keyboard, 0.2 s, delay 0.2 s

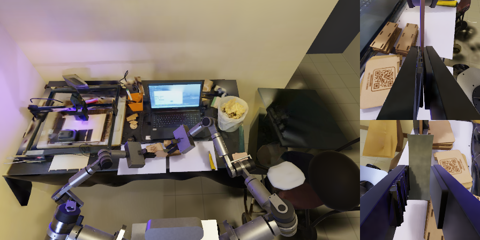R -52 1128 552, -68 70 -22, -30 0 95, 21. L -151 1141 522, 77 59 25, 30 0 -95, 2. Camera 1263, 1 83 56, 100 -1 0

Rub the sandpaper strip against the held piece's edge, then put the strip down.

R> a3 r2 s1 x4 L> a1 f1 x2
